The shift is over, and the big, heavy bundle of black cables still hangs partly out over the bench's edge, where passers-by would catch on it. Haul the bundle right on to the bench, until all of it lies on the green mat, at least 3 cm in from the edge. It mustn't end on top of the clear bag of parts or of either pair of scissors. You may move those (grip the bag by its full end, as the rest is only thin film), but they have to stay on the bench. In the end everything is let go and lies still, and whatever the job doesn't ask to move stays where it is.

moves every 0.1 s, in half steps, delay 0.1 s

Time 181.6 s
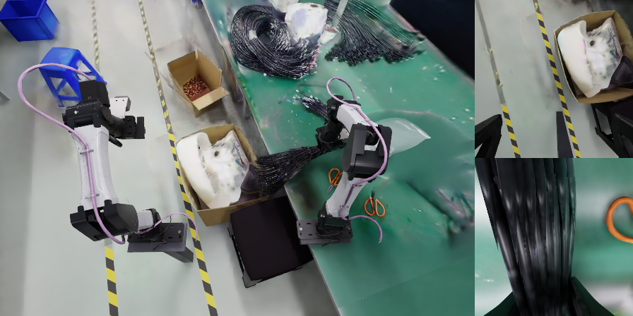C563 R585728378499600493531494405029 L407671364498590544600500505090

R587440605545518476490
R597438611545522476490
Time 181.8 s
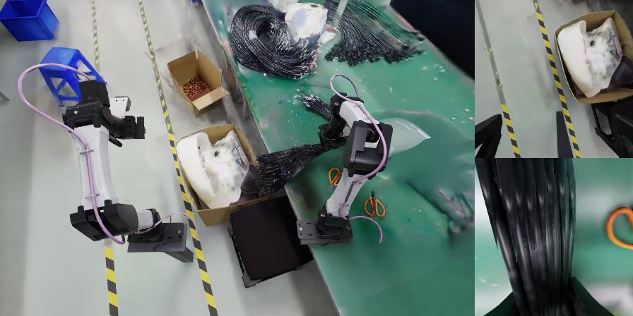C563 R587727380499600492531493405028 L407671364498590544600500505090

R596436607546522475490
R594436607546520475490
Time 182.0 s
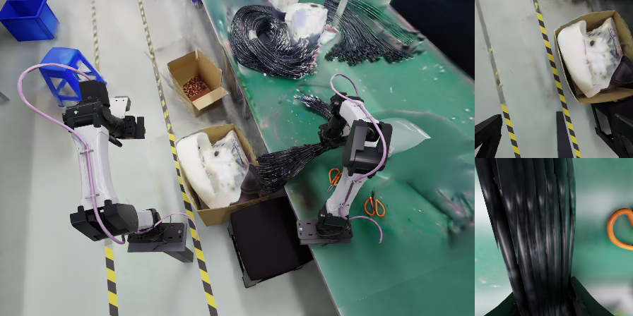C563 R588727381499600491531492405028 L407671364498590544600500505090

R586438600550520472490
R587436605547522472490
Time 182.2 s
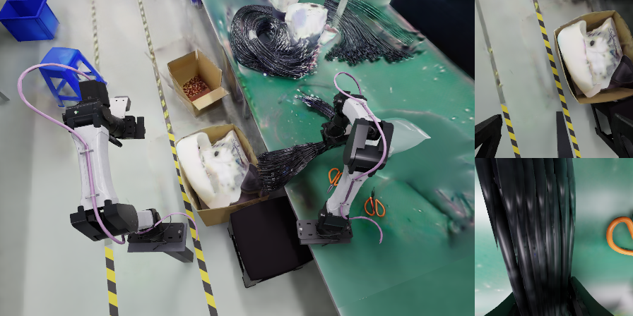C563 R590727382498600492530492405028 L407671364498590544600500505090

R584438602545522473490
R607440619547524472490
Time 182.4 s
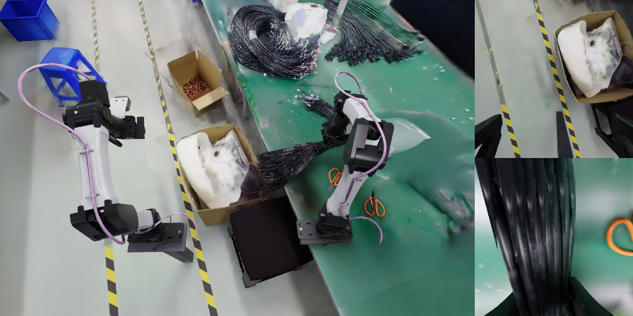C563 R591727383498600491530492405028 L407671364498590544600500505090

R603444612548524473490
R596446607548524473490
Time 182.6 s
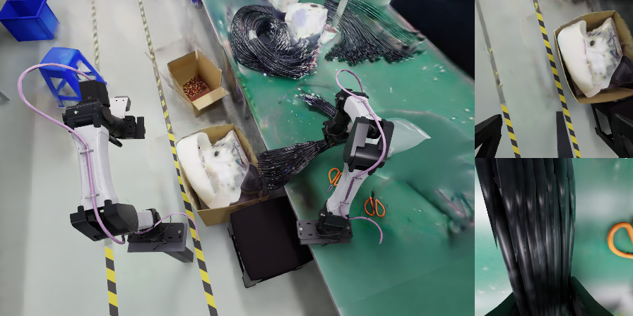C563 R592726384498600491530492405028 L407671364498590544600500505090

R609448613547528472490
R602446608545526473490
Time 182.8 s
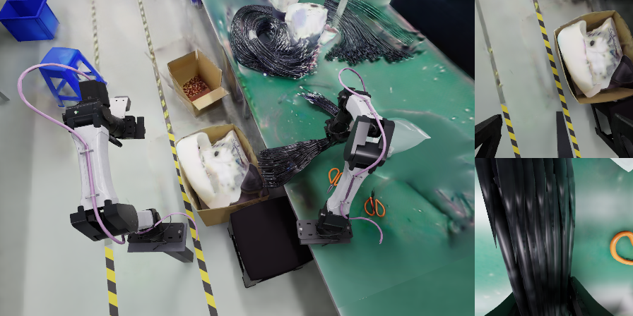C563 R594726386498600492530493405028 L407671364498590544600500505090

R597446604545526473490
R600448602547528472490
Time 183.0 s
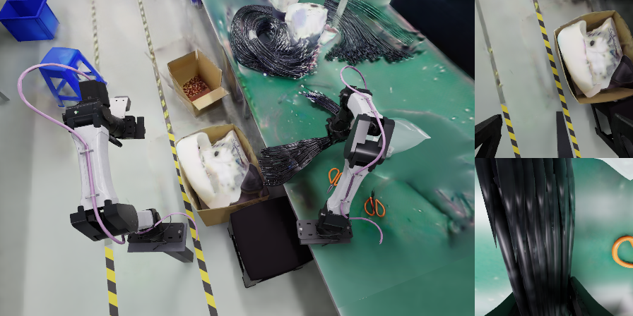C563 R597727389498600492529493405028 L407671364498590544600500505090

R614450613545530473490
R612450610544530471490
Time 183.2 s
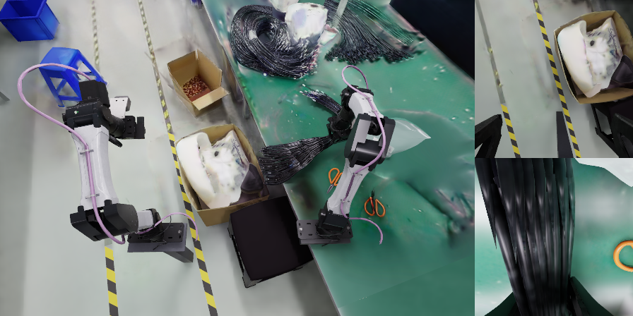C563 R598726390498600492529493405028 L407671364498590544600500505090

R604452604547528472490
R618452608545532470490
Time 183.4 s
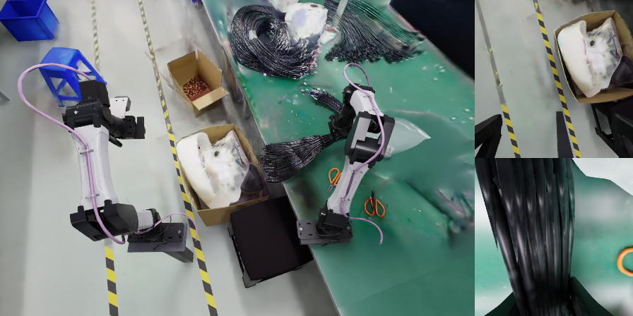C563 R601728393498600493529493404028 L407671364498590544600500505090

R609448600544530471490
R603448596544530471490
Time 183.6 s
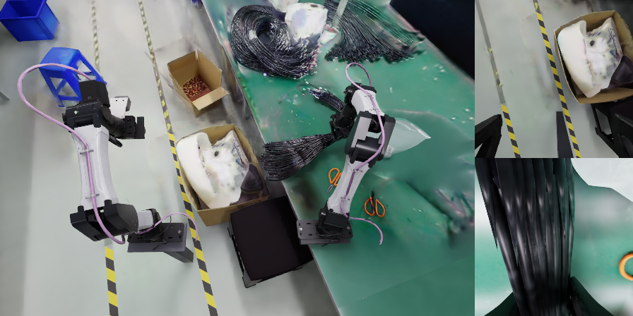C563 R602728394498600492528493404028 L407671364498590544600500505090

R605452595545530470490
R618454605543532470490
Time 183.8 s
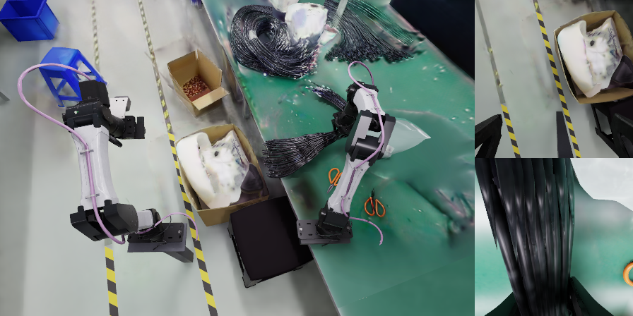C563 R604728396499600494527494404028 L407671364498590544600500505090

R610452601541530471490
R601450590542530473490
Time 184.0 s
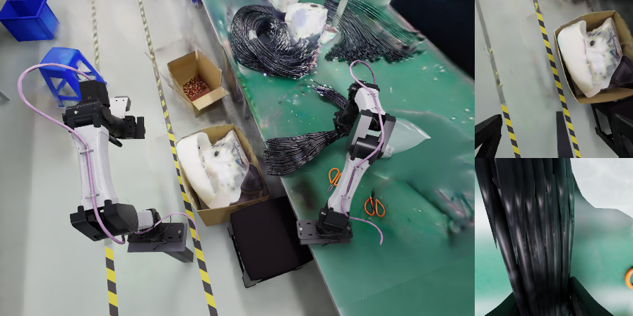C563 R607729398499600494526494404028 L407671364498590544600500505090

R609454594542530473490
R602448589541528474490
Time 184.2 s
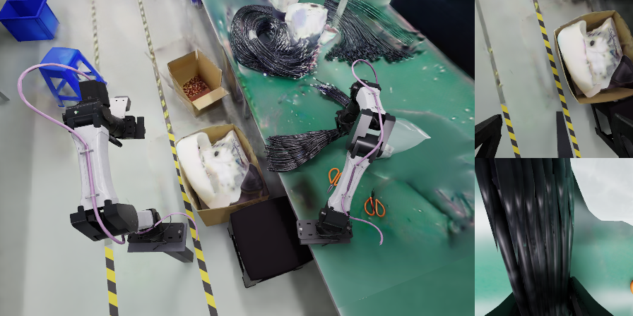C563 R609730400499600494525494403028 L407671364498590544600500505090

R612452597542530473490
R623460601545530470490
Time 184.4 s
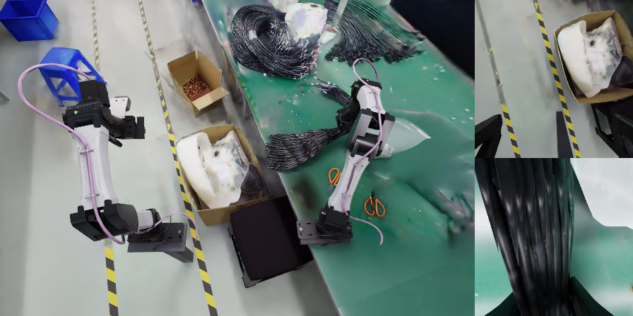C563 R611730402499600494524494403028 L407671364498590544600500505090

R612456592544530471490
R617460595547530469490
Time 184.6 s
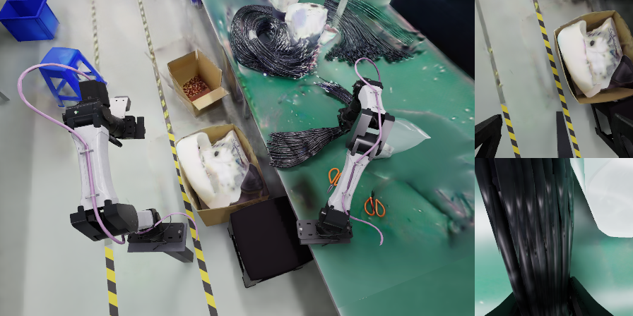C563 R613732404499600495523495403028 L407671364498590544600500505090

R605452587545528470490
R611454593547528469490
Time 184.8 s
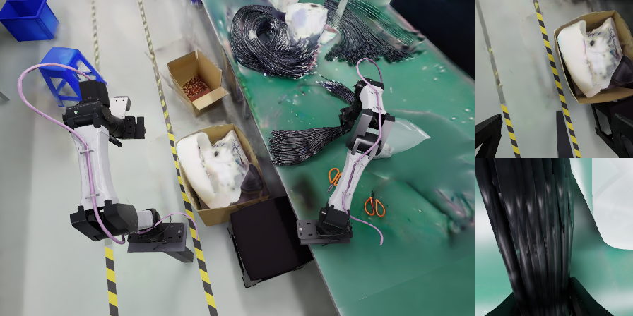C563 R616733406500600496522496403028 L407671364498590544600500505090

R605450589545528470490
R608454593547528469490
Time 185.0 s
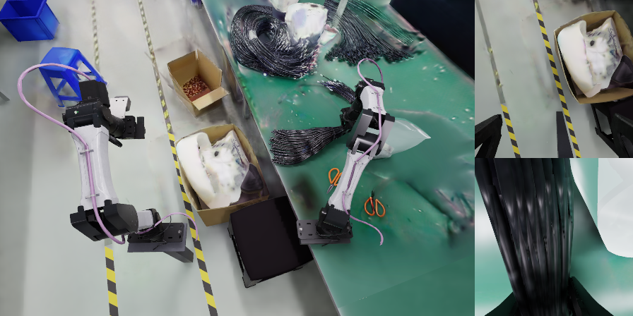C563 R617735407500600496522496402028 L407671364498590544600500505090

R608454593549528468490
R605452592550528466490
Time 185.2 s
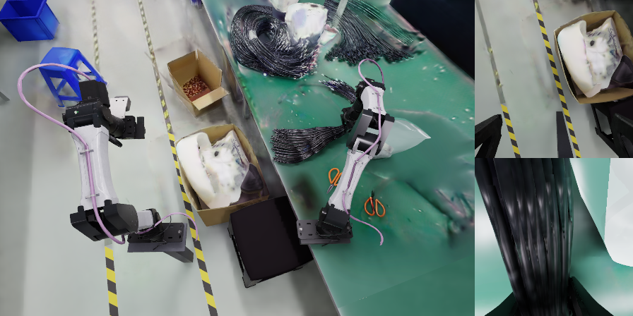C563 R619736408501600497521497402028 L407671364498590544600500505090

R604450591550526466490
R602448589551526468490
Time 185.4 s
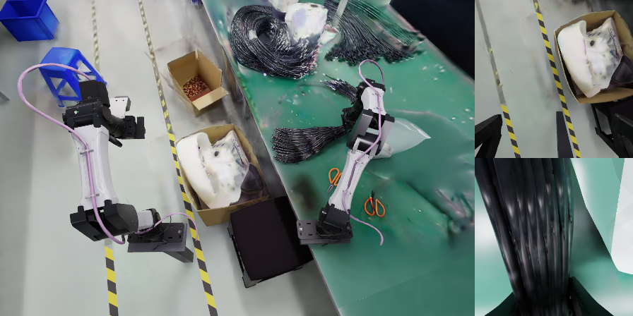C563 R620737409501600498521498402028 L407671364498590544600500505090

R601448590551526468490
R602450592551526468490
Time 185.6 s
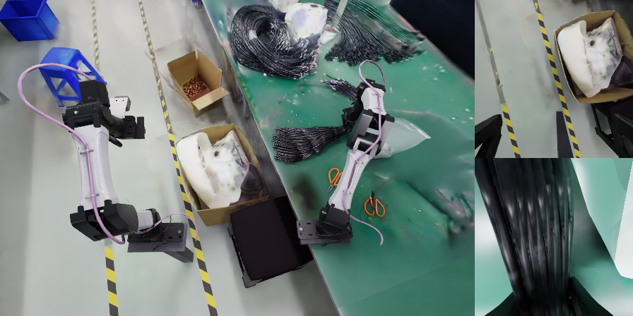C563 R621738409502600499520498402028 L407671364498590544600500505090

R603452594551526468490
R601450590551526468490
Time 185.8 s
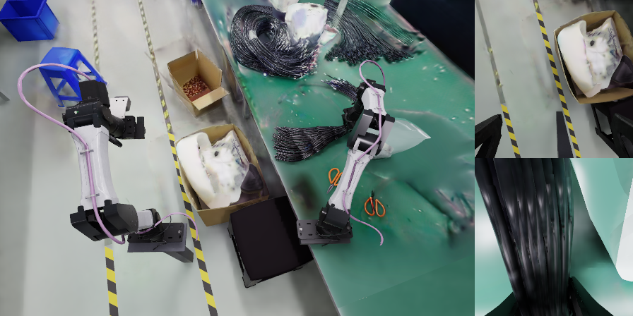C563 R621738410502600499520499402028 L407671364498590544600500505090

R602450592551526468490
R601446590551526468490
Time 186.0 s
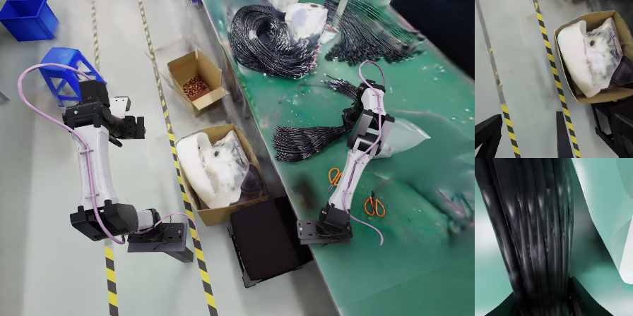C563 R621739410502600499520499402028 L407671364498590544600500505090

R600446589550526469490
R598444590550526469490
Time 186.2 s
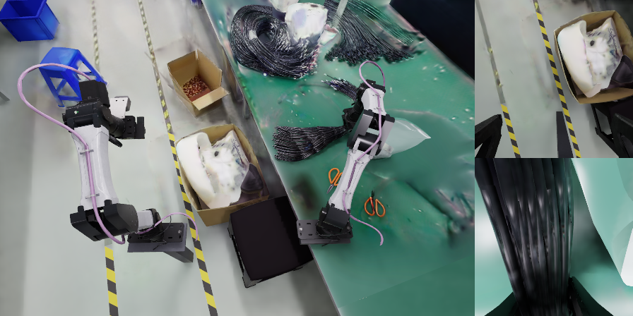C563 R622739410503600500520499402028 L407671364498590544600500505090

R597444589550526469490
R597442589550526469490
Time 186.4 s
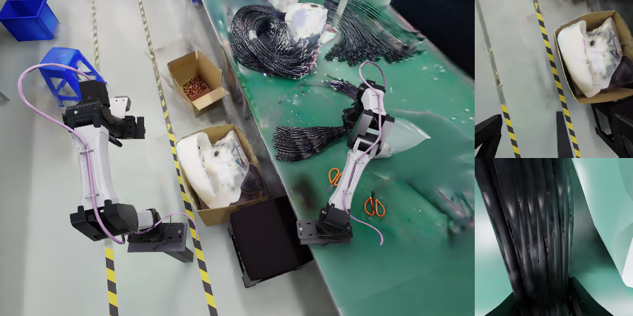C563 R622739410502600500520499402028 L407671364498590544600500505090

R597440589550526469490
R597440589550526469490
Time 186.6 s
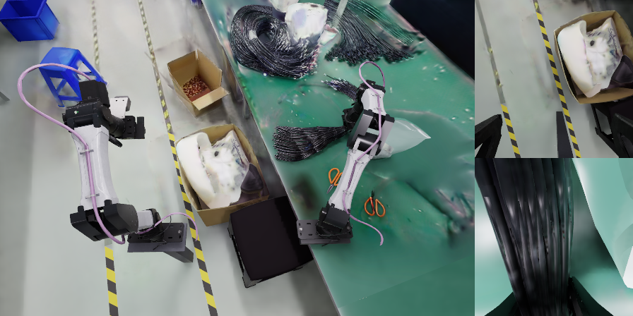C563 R622740410502600500520499402028 L407671364498590544600500505090

R597440589550526469490
R608434605557524466490
R608434605557524466490
R607434604557524466490
R607430604557524466490
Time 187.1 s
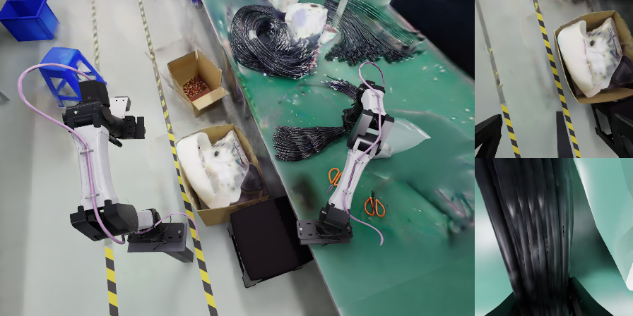C563 R622741410503600500520499402028 L407671364498590544600500505090

R605428602557524466490
R605426602557524466490
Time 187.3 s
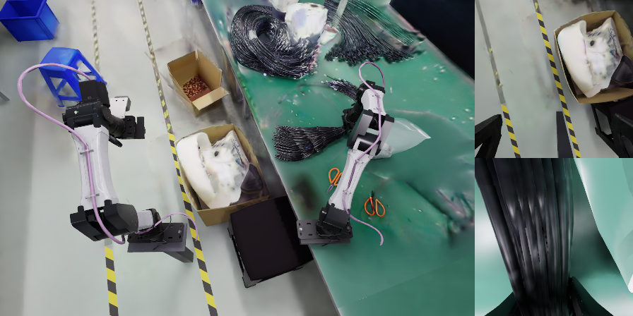C563 R622741411503600500520499402028 L407671364498590544600500505090

R604426601556524464490
R604426601556524464490
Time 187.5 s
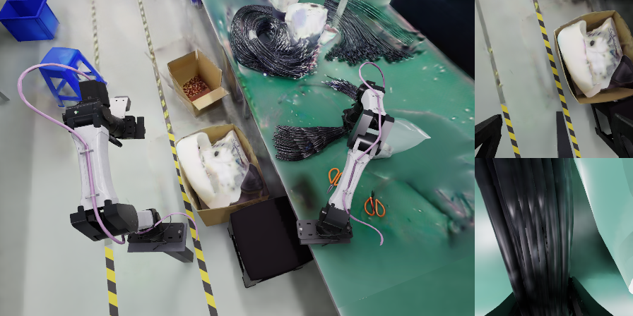C563 R622741411503600500520500402028 L407671364498590544600500505090

R601426600556524464490
R601426600556524467490
R603426599556524467490
R601426600556524464490
R601426600556524464490
R601426600556524467490
R500500500500500500490
hold
R505498503
R508496506
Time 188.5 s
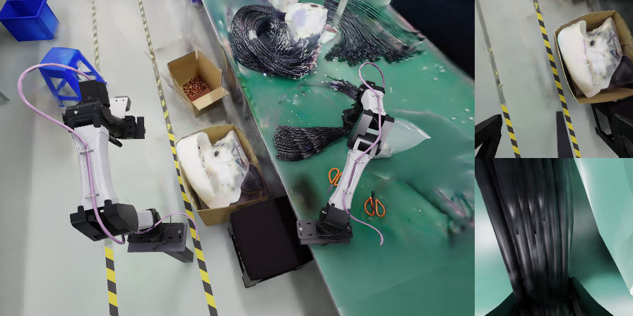C563 R622741411503600500520499402028 L407671364498590544600500505090

R508494506
R508492506
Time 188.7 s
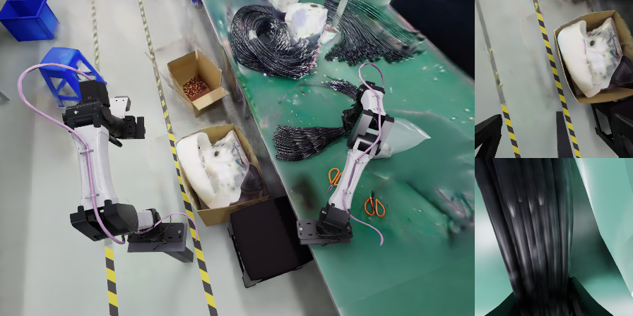C563 R622742410503600500520499402028 L407671364498590544600500505090

R508492506
R514472514511504494490
R521454522518506490490
R533422537528508484490
R546388553539510475490
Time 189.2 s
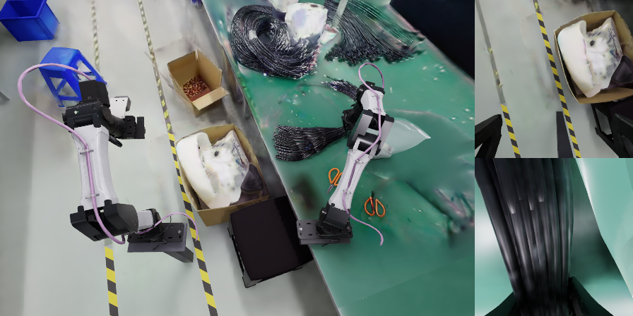C563 R622742410503600500520499402028 L407671364498590544600500505090

R564362571550512469490
R563366570550512469490
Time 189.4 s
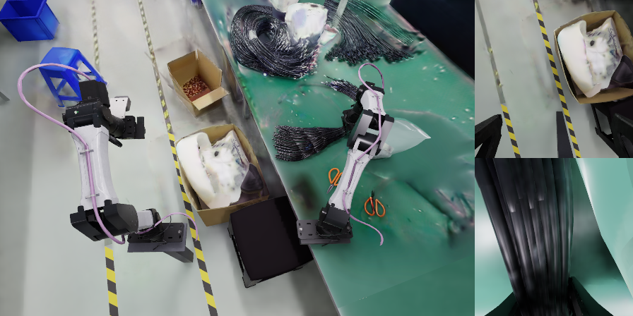C563 R622742410503600500520499402028 L407671364498590544600500505090

R562372568550512472490
R559380568546512475490
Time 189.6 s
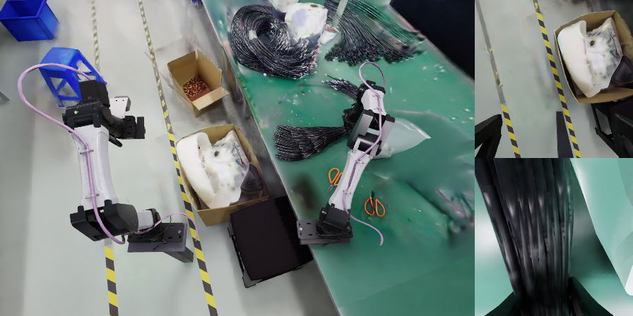C563 R623740411504600501520500402028 L407671364498590544600500505090

R556384568546512475490
R556386568545512476490
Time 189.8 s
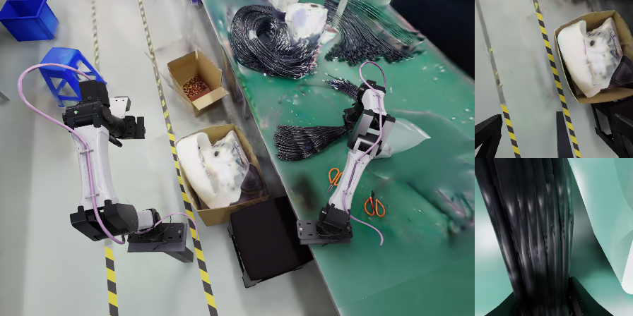C563 R623740411505600501520500402028 L407671364498590544600500505090

R556386568545512476490
R573366588557514468490
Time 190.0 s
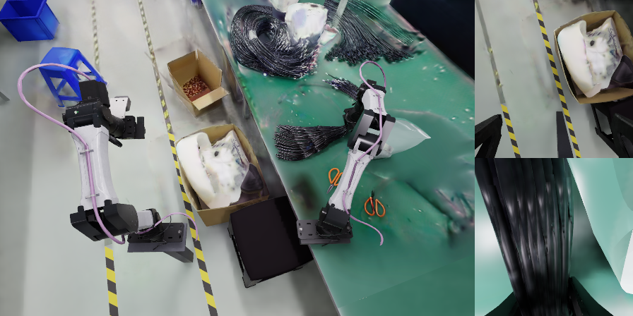C563 R624739411505600502520501402028 L407671364498590544600500505090

R569374586554514471490
R559392581551512474490
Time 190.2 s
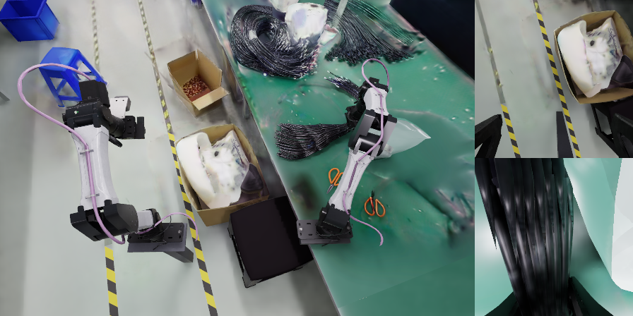C563 R626735412508599506518504402028 L407671364498590544600500505090

R565408594554510474490
R571416608557508471490
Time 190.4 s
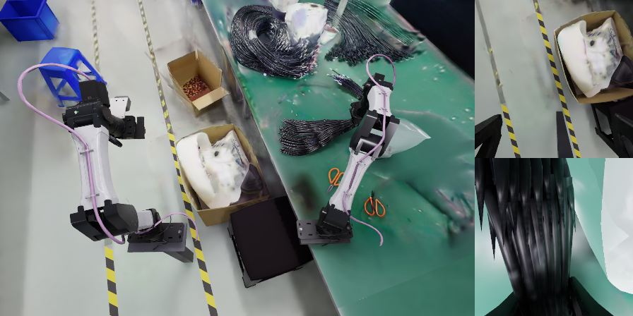C563 R629730414512599511516509402028 L407671364498590544600500505090

R564422603554508474490
R569418612557508471490
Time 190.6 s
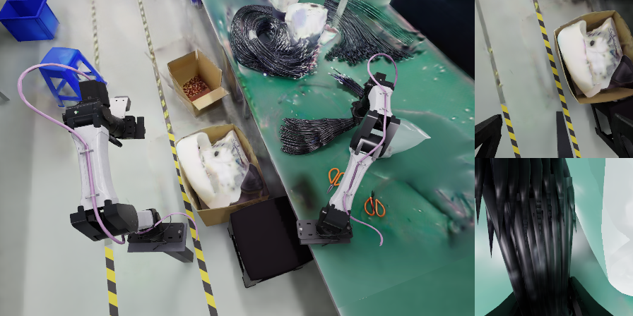C563 R631729416514598514516512402028 L407671364498590544600500505090

R582430624560508469490
R573438616555506470490
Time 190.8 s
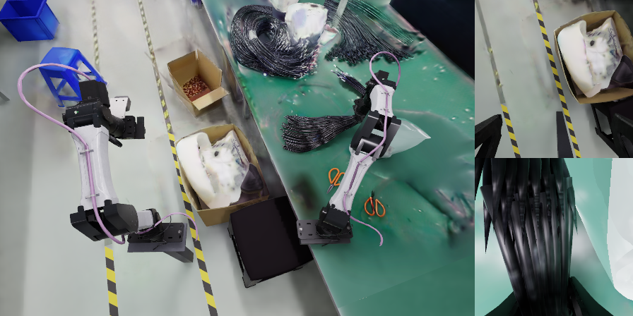C563 R633727418515597518516515402028 L407671364498590544600500505090

R587446630561508467490
R580454618555506470490
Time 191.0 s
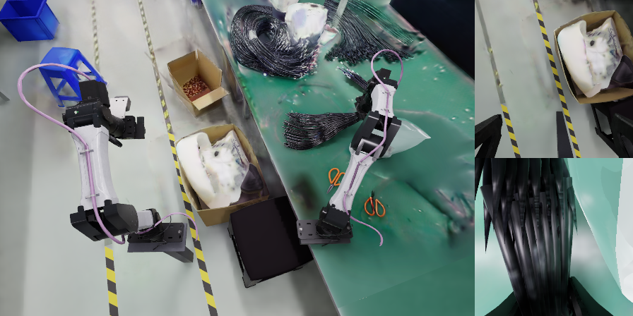C563 R634726420517596521515518403028 L407671364498590544600500505090

R573456613551506471490
R578464622554504468490
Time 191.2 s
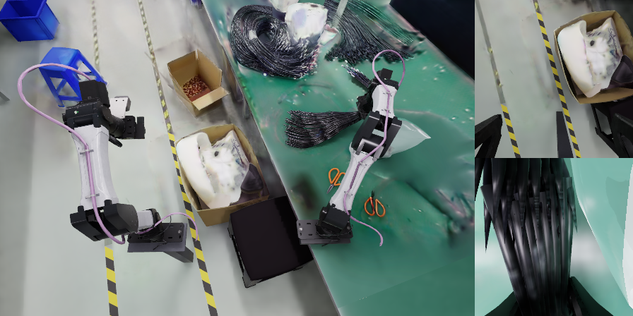C563 R637727421518596523514520403028 L407671364498590544600500505090

R587474636560502466490
R583472631557502466490
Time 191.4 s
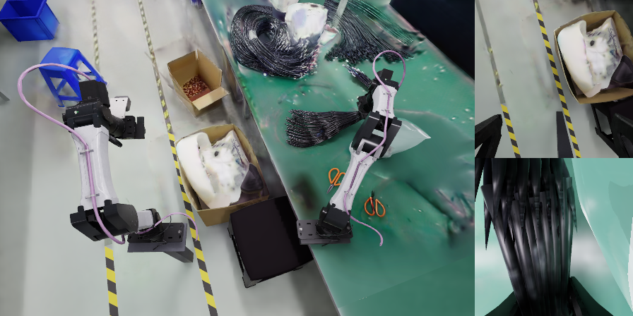C563 R638728422519595523514521403028 L407671364498590544600500505090

R574462623556502467490
R568470620553500469490
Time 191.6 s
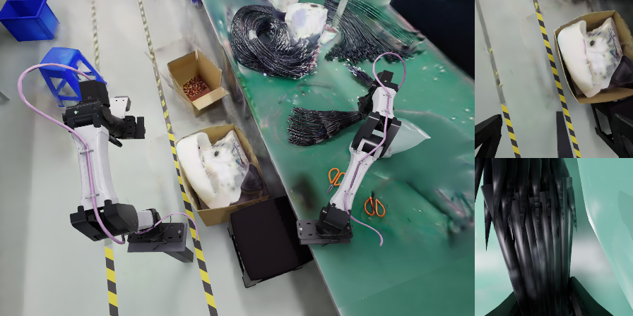C563 R641731425521594526513524404028 L407671364498590544600500505090

R567486621550500469490
R564504618547500472490
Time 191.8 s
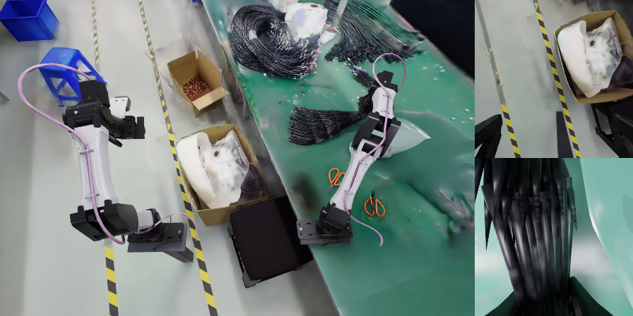C563 R642732426521594527513524404028 L407671364498590544600500505090

R558520611544500474490
R550508601542500476490
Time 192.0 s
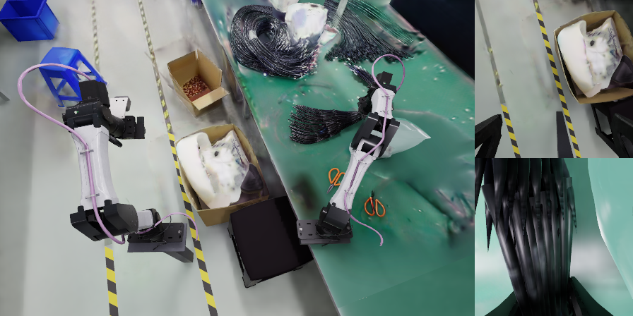C563 R643735427522594527513525404028 L407671364498590544600500505090

R541504591537498479490
R535504586534498482490
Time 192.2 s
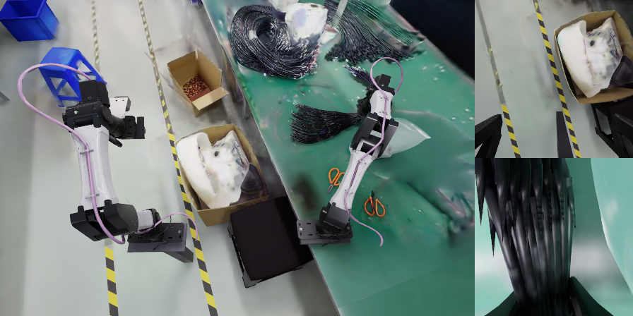C563 R643738428522594527513524404028 L407671364498590544600500505090

R529508582530496483490
R529506582531496484490
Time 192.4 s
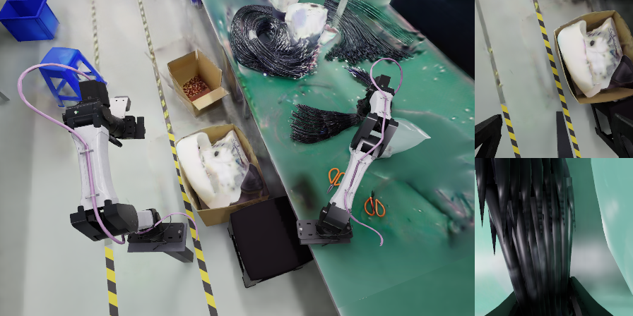C563 R644739428522594526513524404028 L407671364498590544600500505090

R525506578528496484490
R520506574528496484490
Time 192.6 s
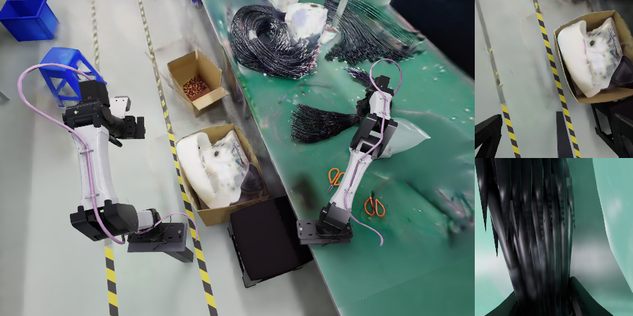C563 R644740428522594526513524404028 L407671364498590544600500505090

R517510571527496485490
R515514568525496487490
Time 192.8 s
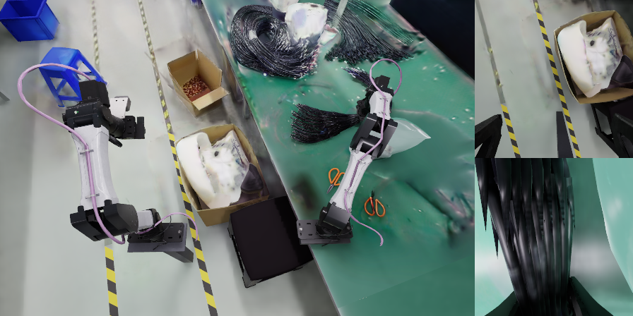C563 R644740428522594526513523404028 L407671364498590544600500505090

R514518567524496488490
R510524565521494491490
R508524563521494491490
R510524562521494491490
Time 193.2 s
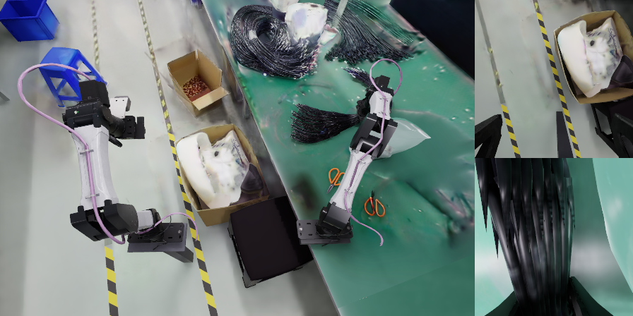C563 R644740428522594526513523404028 L407671364498590544600500505090

R510524562522494489490
R508522563522494489490
